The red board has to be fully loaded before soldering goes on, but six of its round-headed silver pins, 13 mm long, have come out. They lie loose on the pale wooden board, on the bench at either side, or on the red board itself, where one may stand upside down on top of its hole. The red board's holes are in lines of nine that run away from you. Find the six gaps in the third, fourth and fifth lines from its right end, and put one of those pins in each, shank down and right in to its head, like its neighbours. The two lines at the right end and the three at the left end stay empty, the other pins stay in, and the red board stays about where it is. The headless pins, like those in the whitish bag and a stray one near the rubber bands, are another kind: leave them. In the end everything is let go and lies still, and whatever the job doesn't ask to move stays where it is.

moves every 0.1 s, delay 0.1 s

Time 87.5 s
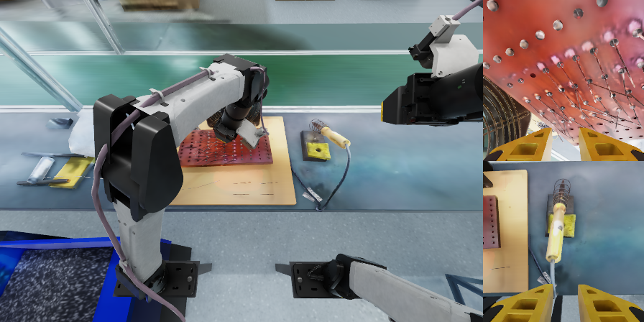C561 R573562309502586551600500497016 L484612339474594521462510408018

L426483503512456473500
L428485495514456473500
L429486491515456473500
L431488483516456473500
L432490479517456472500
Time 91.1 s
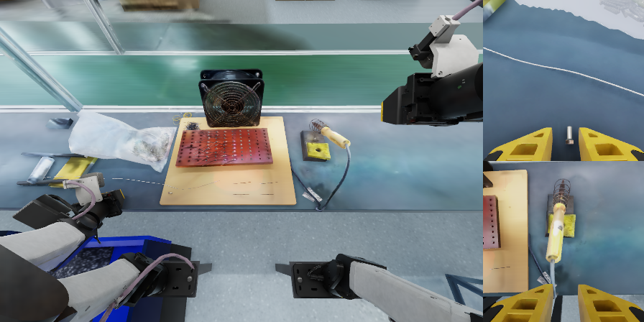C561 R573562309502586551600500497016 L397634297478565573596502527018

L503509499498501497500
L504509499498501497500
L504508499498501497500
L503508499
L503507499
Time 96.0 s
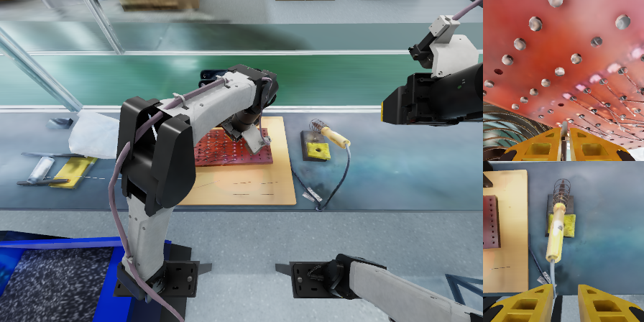C561 R573562309502586551600500497016 L494619343472592527431500428004

L498509507504501504497
L497508504502500504497
L497506504502500503497
L497504504502500503497
L497504504502500503497
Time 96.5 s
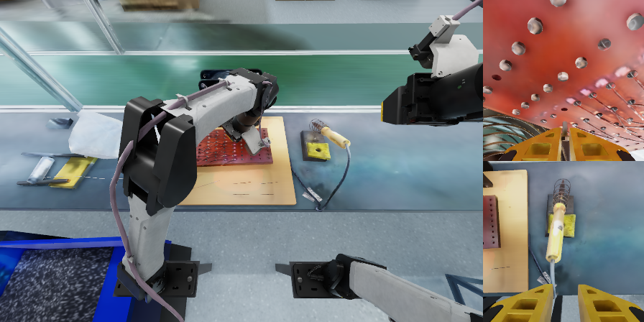C561 R573562309502586551600500497016 L494620344472591529430501429004

L497504504502500503497
L498504504502500503497
L498504503502500503497
L498503502
L499502501
hold
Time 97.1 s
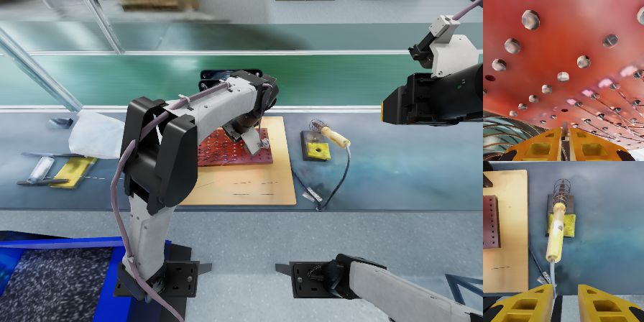C561 R573562309502586551600500497016 L493621345469590530430500429004

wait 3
L502501498499500499497
L504502497498500498497
L503504498
L503505498
L502506498498500499497
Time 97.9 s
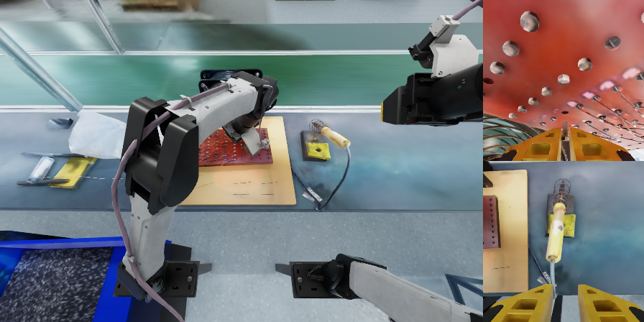C561 R573562309502586551600500497016 L493621345469590530430500429004

L502507498
L502507498497500499497
L502506498
L502503498
L501502498498500500497
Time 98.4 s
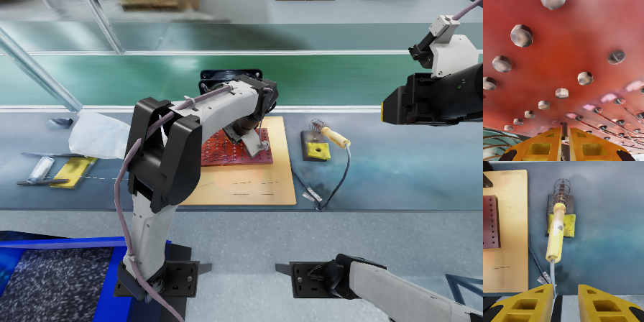C561 R573562309502586551600500497016 L493624345468590529430498429004

L500502499
L499502499499500501497
L498503500
L497503500499500502497
L499503499
L500504499498500500497
L500503499
L500503499
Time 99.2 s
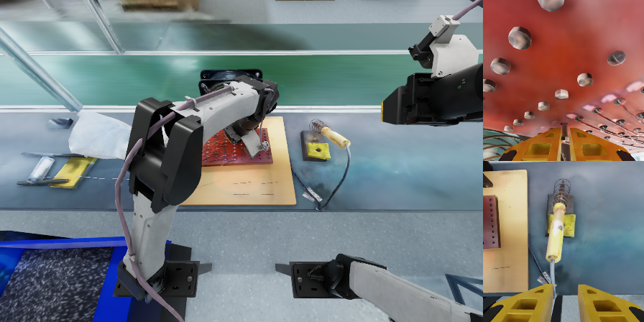C561 R573562309502586551600500497016 L493624345467589530430497429004

L500503499
L500503499
L500503499
L500503499
hold
L501498500
L502498500
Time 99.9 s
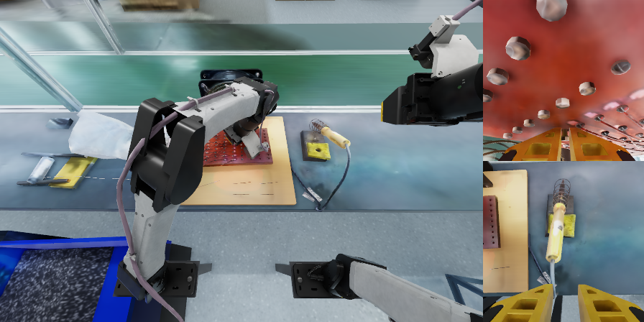C561 R573562309502586551600500497016 L493625345466589529430497429004

L502498500
L502498500
L502498500
L502498500
L501498500
L501498500
L502498500
L502498500
hold
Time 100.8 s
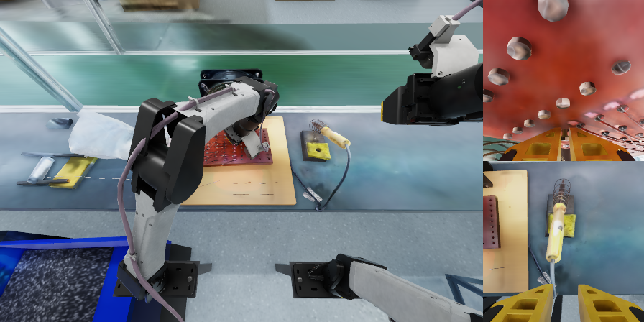C561 R573562309502586551600500497016 L493625344466590529430496429004

hold
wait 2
L500499501501499499514
L500499501501499500506
hold
hold
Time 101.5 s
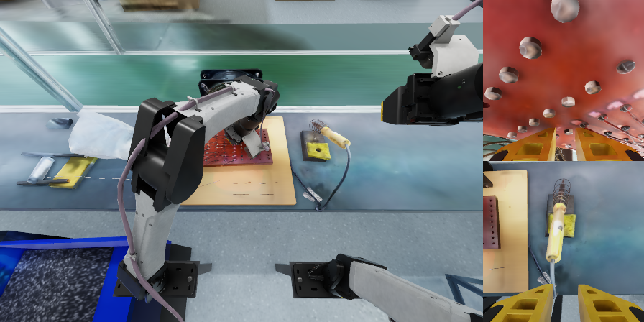C561 R573562309502586551600500497016 L494625344469591528429497429009

L496499501
L496499501
L497499501
L497489502503498499500
L497480503506497497500
L495470503509490492500
L491459503511484488500
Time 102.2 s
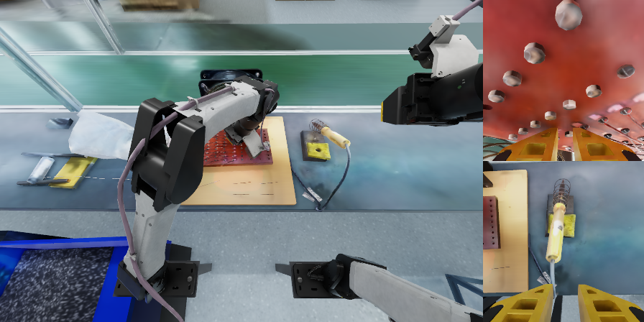C561 R573562309502586551600500497016 L494624344469591528430498428009

L479456501512471482509
L468460499511461478509
L457473492509451477505
L454485486506446476500
L456492480504443476500
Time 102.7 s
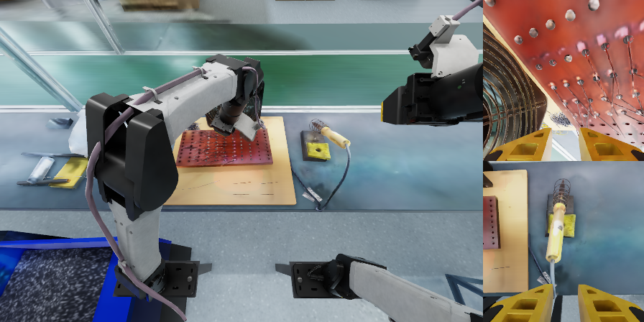C561 R573562309502586551600500497016 L482612345475593528474521406018

L458494478504442476500
L461494476504440477500
L463494475505440478500
L466496474504439479500
L468497473503439479500
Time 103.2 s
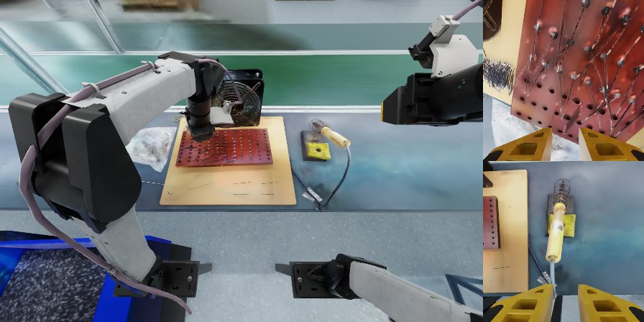C561 R573562309502586551600500497016 L464613336482597515550522416018

L471498472503438480500
L473499471502438481500
L477500471502438482500
L478501471502438483500
L481502471501438484500
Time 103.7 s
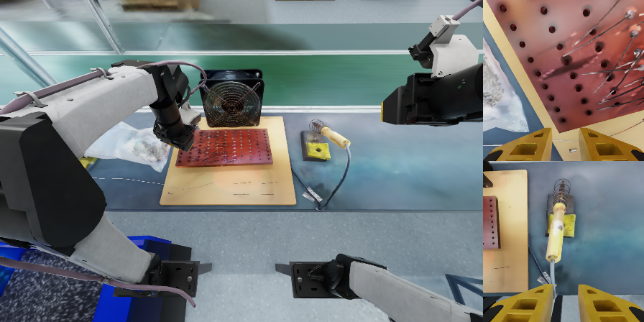C561 R573562309502586551600500497016 L451614324493600505597508477018

L482502471500438484500
L485503471499438485500
L486504471498437485500
L489506471497437485500
L490508471496438485500
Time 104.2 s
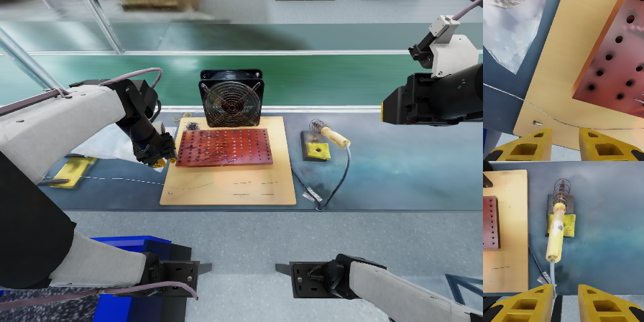C561 R573562309502586551600500497016 L443617312507600500585494553018

L493512471494441487500
L495516471493445488500
L498520473493454490500
L499523475493462491500
L501522482495474494500
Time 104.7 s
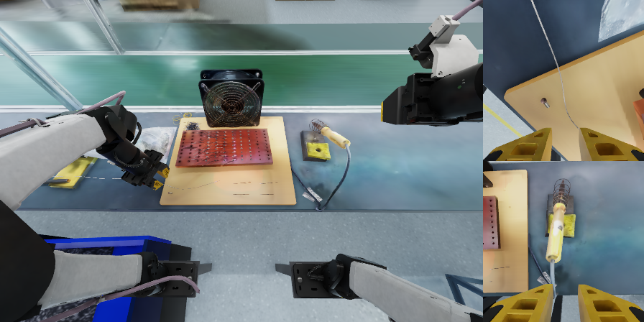C561 R573562309502586551600500497016 L440625301519598499534495594018

L501521486497482496500
L501515492499490497500
L501510494500493498500
L500506496501496499500
L501504496500497499500
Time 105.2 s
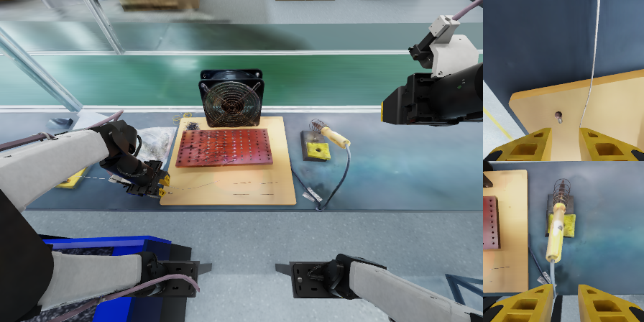C561 R573562309502586551600500497016 L440630298522598499521497598018

L500503496
L500502497
L500502497
L500502497
L500502497
hold
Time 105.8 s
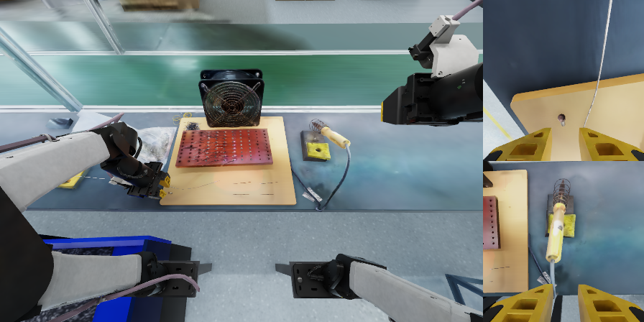C561 R573562309502586551600500497017 L440631297522597498519497598018

hold
L500498501
hold
hold
hold
